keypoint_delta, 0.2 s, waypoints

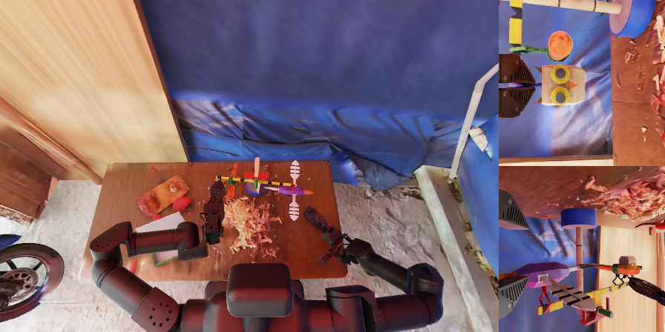R 249 1151 341, -66 -1 75, 2 -100 0, 61. L -145 1042 428, 6 30 95, -100 1 6, 5. Camera 1268, -1 90 44, 100 1 0

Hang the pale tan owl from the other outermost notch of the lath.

R499499499502506502501497502 L500502499504501500495501501
